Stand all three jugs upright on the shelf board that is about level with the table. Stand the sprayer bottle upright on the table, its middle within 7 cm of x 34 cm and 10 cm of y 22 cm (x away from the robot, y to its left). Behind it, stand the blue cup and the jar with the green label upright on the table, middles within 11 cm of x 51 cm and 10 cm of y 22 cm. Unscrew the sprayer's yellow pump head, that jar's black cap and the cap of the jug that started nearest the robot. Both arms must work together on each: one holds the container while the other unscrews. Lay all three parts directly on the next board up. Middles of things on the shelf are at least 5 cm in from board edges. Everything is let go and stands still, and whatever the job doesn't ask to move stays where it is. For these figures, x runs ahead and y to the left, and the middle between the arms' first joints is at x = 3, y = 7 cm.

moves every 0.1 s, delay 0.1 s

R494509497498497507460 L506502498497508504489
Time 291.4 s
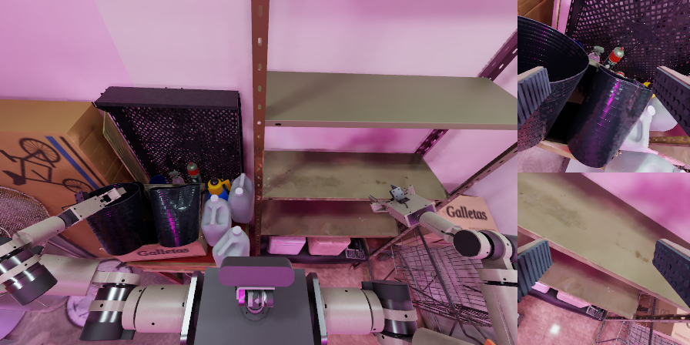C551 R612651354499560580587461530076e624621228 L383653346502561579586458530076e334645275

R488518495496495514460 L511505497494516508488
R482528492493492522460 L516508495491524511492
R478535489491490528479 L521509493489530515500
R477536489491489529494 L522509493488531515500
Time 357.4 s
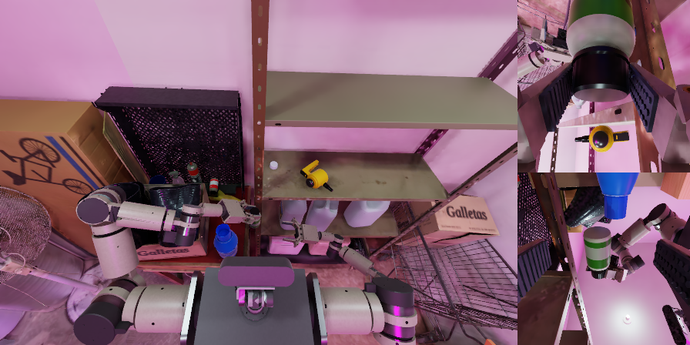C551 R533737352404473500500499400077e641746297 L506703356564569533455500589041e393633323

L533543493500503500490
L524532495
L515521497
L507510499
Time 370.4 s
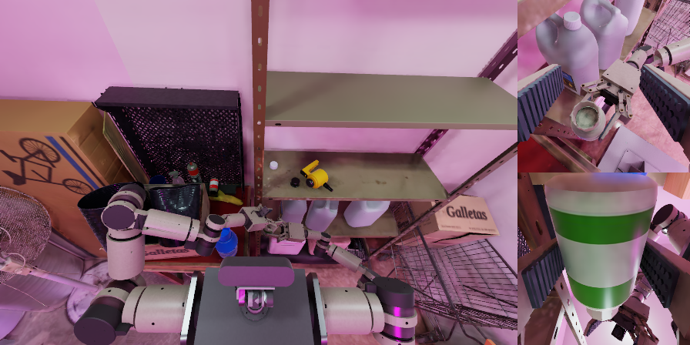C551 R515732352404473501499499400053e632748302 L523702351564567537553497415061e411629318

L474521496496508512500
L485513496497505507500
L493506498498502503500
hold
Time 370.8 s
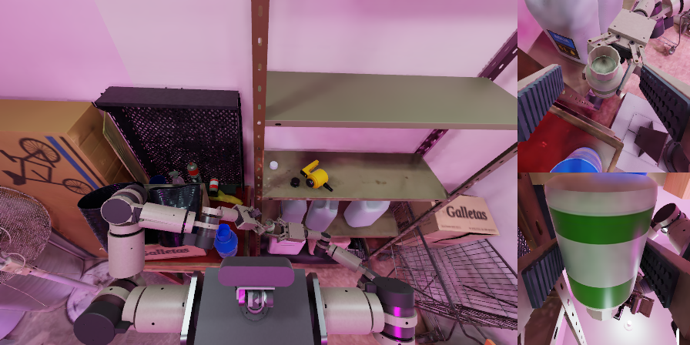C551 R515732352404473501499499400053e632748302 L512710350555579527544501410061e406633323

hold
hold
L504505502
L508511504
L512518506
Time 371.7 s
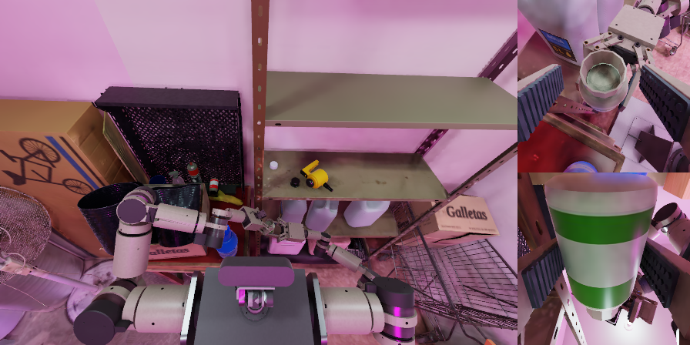C551 R515732352404473501499499400053e632748302 L518718353555579527544500410061e413638325

L501501500500500500460
L500500500500500500460
L500500500500500500465
L500500500500500500465
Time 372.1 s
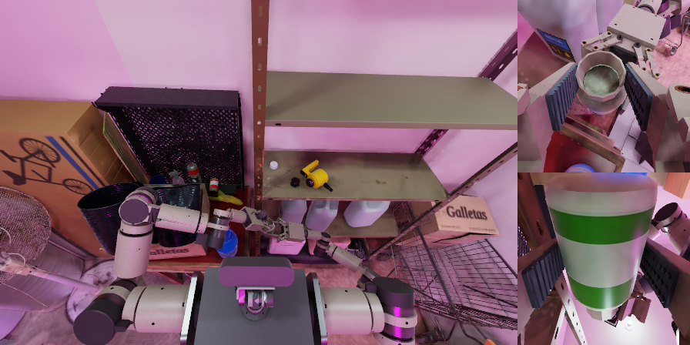C551 R515732352404473501499499400053e632748302 L520720353555579527544500410037e415638325

L500500500500500500465
hold
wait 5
R508502500501500500523
R517505500501500500523
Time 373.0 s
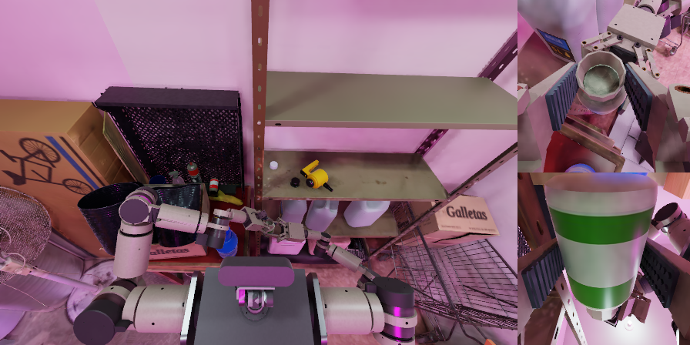C551 R515732352404473501499500400054e633748301 L520720353555579526544499410037e415638325

R526508501499500500520
R532510501499500500506
R524508501 L488494502501494500490
R515505501 L477489504500488500490
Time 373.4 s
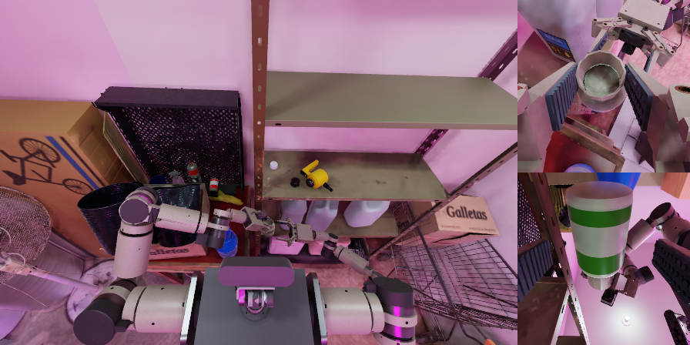C551 R525735352404472500500500400075e638747299 L520720353555579526544500410037e415638325

R507503501 L465483506500483500490
R501501501 L456478506501478500490
L458485511501477500490
L462494515500476500490
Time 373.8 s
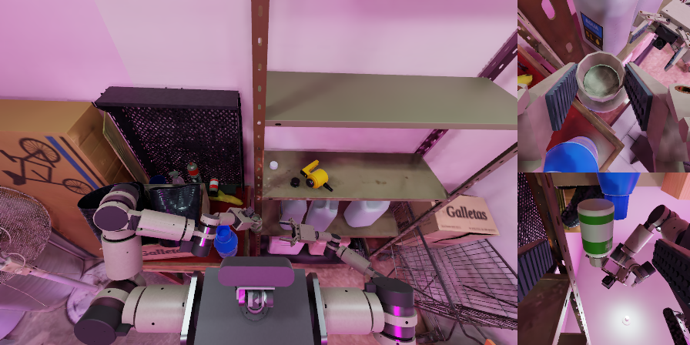C551 R529736352404473500500500400075e639747298 L502712356544579542569500428037e409626314

L467509522500476500490
L473521527501476500490
L477529529500479501490
L481534531500483501490e523515513
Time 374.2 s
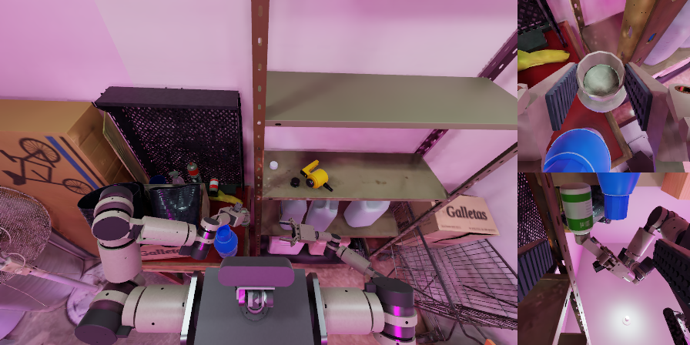C551 R529736352404473500500500400075e639747298 L488718367526579556591499459037e415623308

L485537532500489500490e516520522
L489539532500495500490
L489539532
L490540532
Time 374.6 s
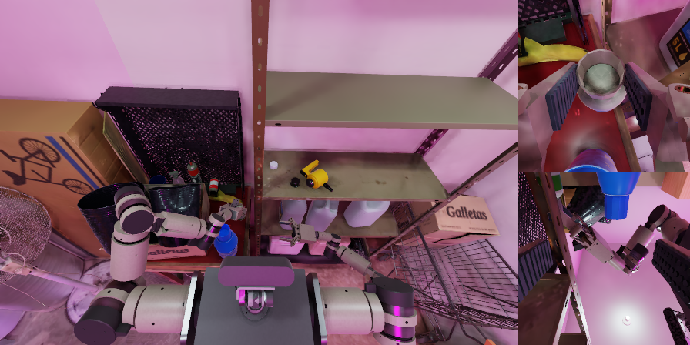C551 R529736352404473500500500400075e639747298 L482734381518578560596500472037e422631316

L491539532e495534534
L491539531e491537534
L493537524
L495531520
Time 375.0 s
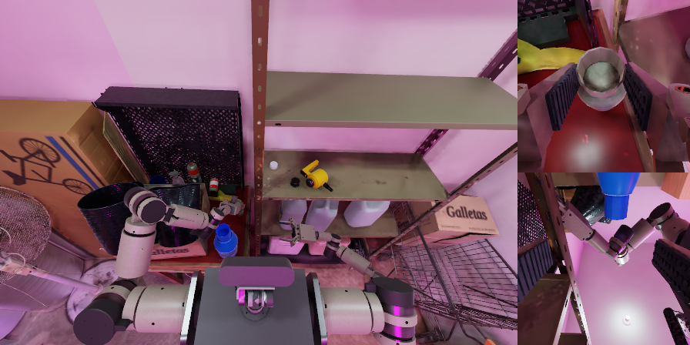C551 R529736352404473500500500400075e639747298 L479749394517578560596500472037e421643328

L497525513
L499521507
L499515504
L500509501
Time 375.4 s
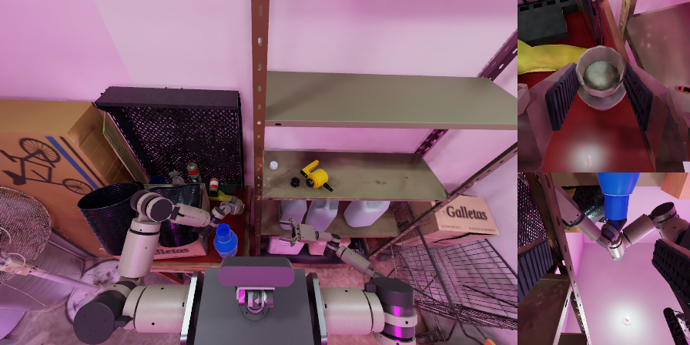C551 R529736352404473500500500400075e639747298 L478761401517578560596500472037e421654334

L500504500
L500502499e496504503
L500502499e496503503
L500502499
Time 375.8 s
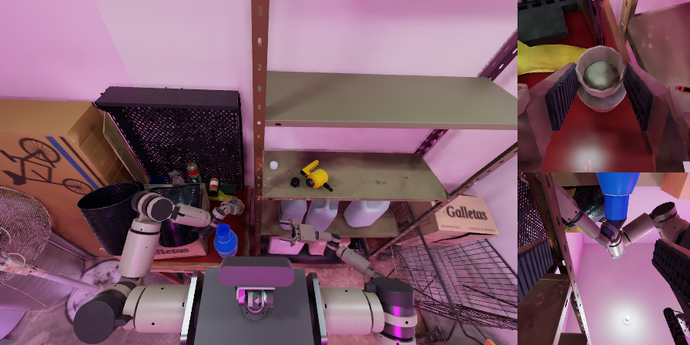C551 R529736352404473500500500400075e639747298 L478761402517578560596500472037e420656335

L499502499
L499502499
L500502499
L500502498
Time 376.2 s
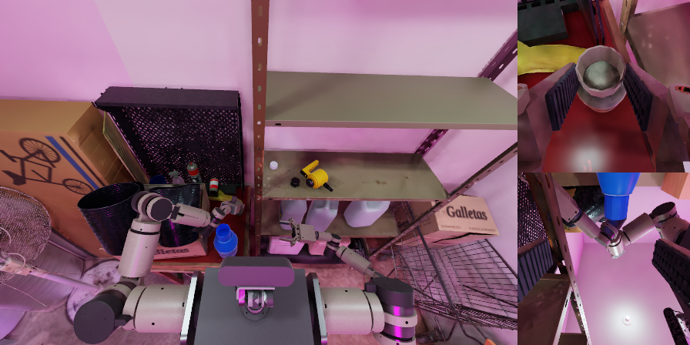C551 R529736352404473500500500400075e639747298 L478762402517578560596500472037e420656336

L499501498
L499501499
hold
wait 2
L500492497499500500521
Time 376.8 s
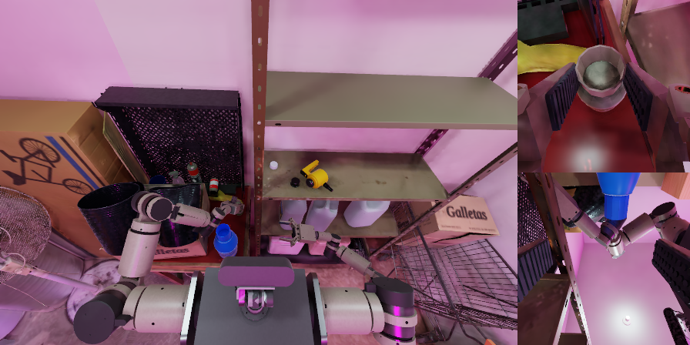C551 R529736352404473500500500400075e639747298 L478762402517578560596500472037e420655335

L500482496499500500521
L498466498501500500518
L496456498501499500500
L491450505502496500500
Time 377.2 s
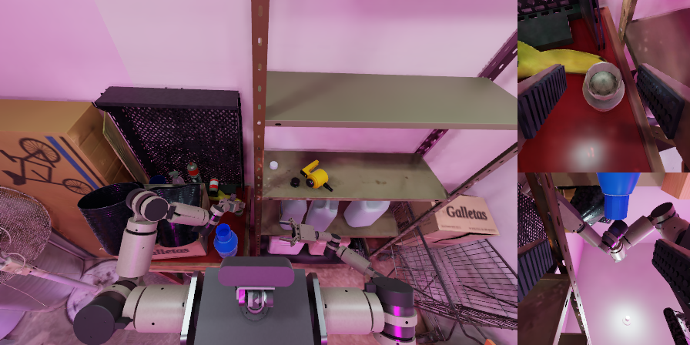C551 R529736352404473500500500400075e639747298 L477754400517579559596500472056e420649332

L486446511504495499500e485473485
L484445512504494499500e480477487
L483445512503494499500
L480447512504494499500
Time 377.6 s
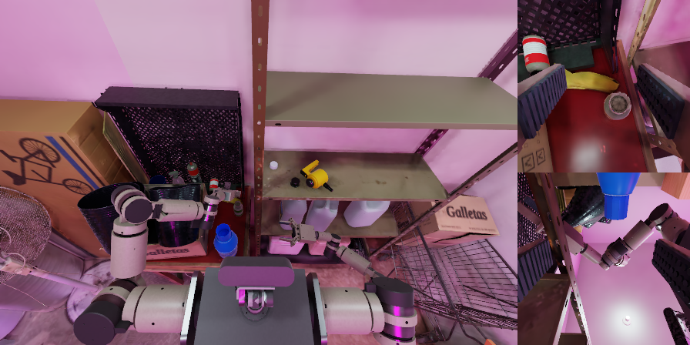C551 R529736352404473500500500400075e639747298 L470728404512576564598501481056e414636324

L476451512504494499500
L472456512503494499500
L468460513502494499500
L462467513501494500500
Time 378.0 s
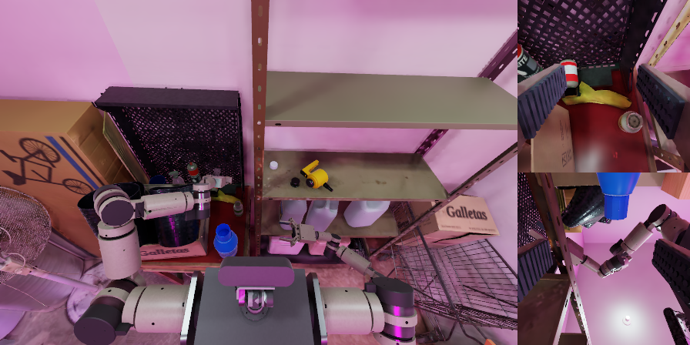C551 R529736352404473500500500400075e639747298 L458707410506573568600500490056e405629319

L458471512501493500500
L453476512502493499500
L448481512501494499500
L445483512500494500500
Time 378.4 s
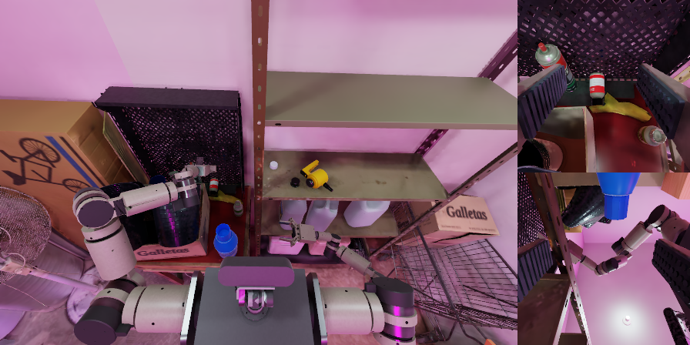C551 R529736352404473500500500400075e639747298 L438696415500571570600500501056e394626316

L446484512501494500500
L446488511500495499500
L445492510499496500500e466510500
L445498509498497500500e464514500
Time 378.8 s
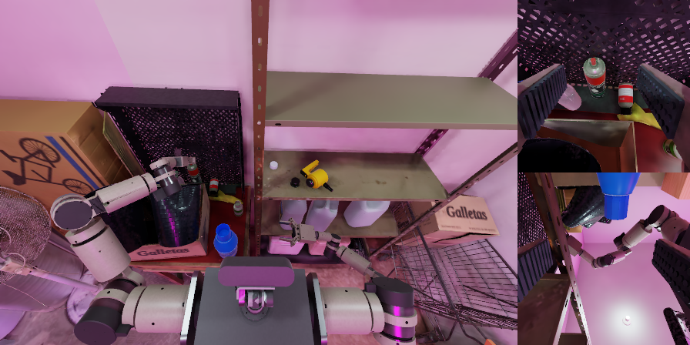C551 R529736352404473500500500400075e639747298 L414689420494571570600500509056e380628315

L445503507497499499500
L444508505497501499500
L445512504496502499500
L444515503495503499500
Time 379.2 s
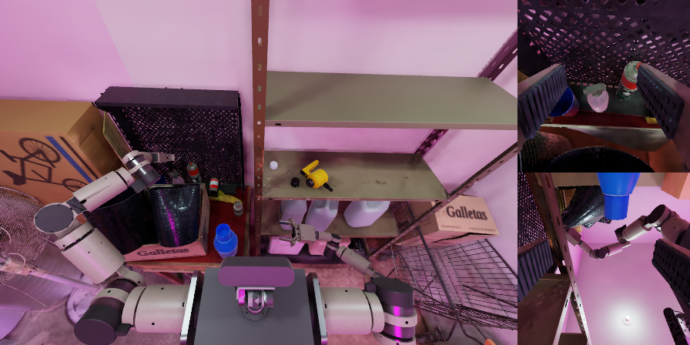C551 R529736352404473500500500400075e639747298 L389691423494574567600501508056e364634314

L444517503495504499500
L460513502497502499500
L476508502498501499500
L489504501
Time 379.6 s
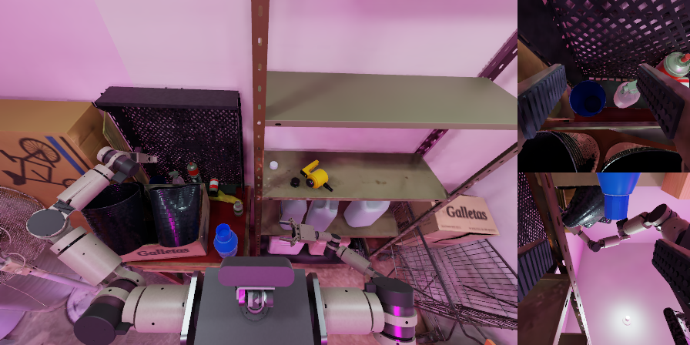C551 R529736352404473500500500400075e639747298 L369697425498578562600500504056e355642314

L498501500
hold
hold
Le508488497
Le517476495
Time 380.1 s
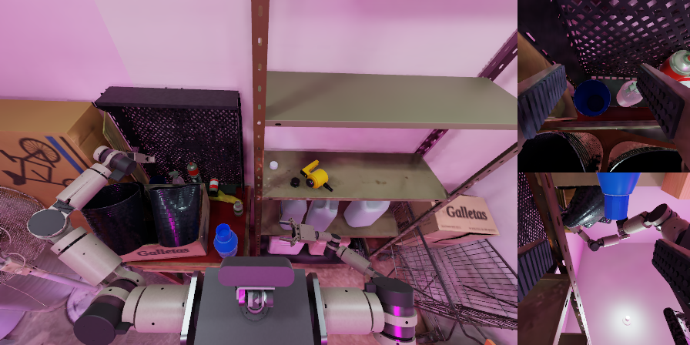C551 R529736352404473500500500400075e639747298 L367698425498579561600500503056e355642314

L499498500e521475495
L499498500e525475496
L500493502e531473496
L499490503e536473497
